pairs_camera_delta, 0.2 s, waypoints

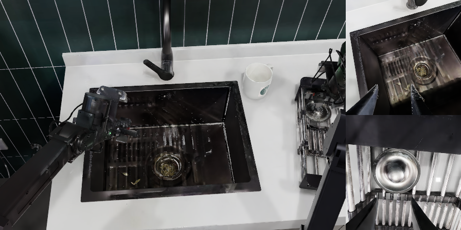R 452 -29 1124, 0 45 89, 100 6 -3, 45. L -154 21 1019, 19 -13 97, 96 23 -16, 44. Camera 981, 0 -58 -81

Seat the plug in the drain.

R: position x=+1 y=+1 z=+3 rotation rx=-0.3 ry=+0.5 rz=+0.3 grip=+1 | L: position x=+0 y=+0 z=+0 grip=+1
